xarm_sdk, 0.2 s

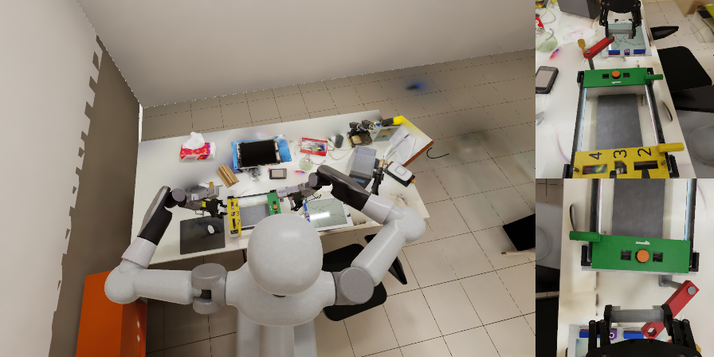R 406 -74 158, 0 40 -92, 97 22 9, 60. L 362 249 173, 8 -69 -72, -99 -12 0, 30. Camera -80 33 1331, 46 1 -89, 0 -100 -1
right.set_servo_cartesian([406.0, -74.1, 158.4, 174.3, -22.6, 105.0])
right.set_gripper_position(734)
left.set_servo_cartesian([361.9, 249.3, 172.6, -179.8, -44.0, -83.4])
left.set_gripper_position(369)

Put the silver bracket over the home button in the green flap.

right.set_servo_cartesian([409.5, -14.8, 133.5, 178.7, -22.5, 100.8])
right.set_gripper_position(653)
left.set_servo_cartesian([361.8, 249.2, 172.4, -179.8, -43.9, -83.3])
left.set_gripper_position(368)
